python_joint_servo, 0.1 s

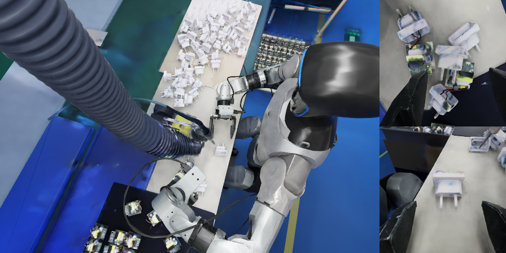R joints -11 -28 33 7 11 -14 71, 140 4 29, -24 92 -31, 97 25 -2, 63. L joints -37 85 -39 0 -13 -16 -88, 203 224 85, -21 -28 -94, -88 47 6, 56. Camera 194 236 758, 10 -30 -95, -95 -30 0
right.servo_j([-0.196, -0.484, 0.571, 0.117, 0.184, -0.250, 1.239])
right.gripper.move(0.063)
left.servo_j([-0.650, 1.479, -0.673, 0.001, -0.219, -0.282, -1.538])
left.gripper.move(0.056)

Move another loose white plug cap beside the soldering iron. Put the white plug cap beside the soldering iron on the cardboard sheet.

right.servo_j([-0.196, -0.478, 0.576, 0.115, 0.177, -0.244, 1.231])
left.servo_j([-0.645, 1.474, -0.676, 0.001, -0.212, -0.279, -1.530])
left.gripper.move(0.057)
